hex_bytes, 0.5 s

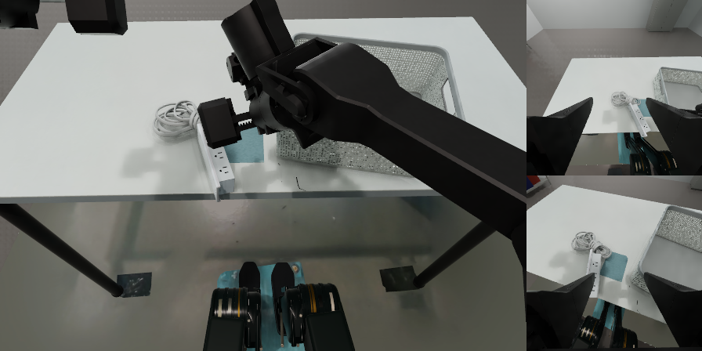R -11 357 376, -23 71 66, 94 -1 34, 73. L -219 175 347, 0 59 81, 100 1 -1, 78. Camera 524, 0 81 58, 100 0 0

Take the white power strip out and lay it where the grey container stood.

883B283C08258E87F808A800800800800800800160
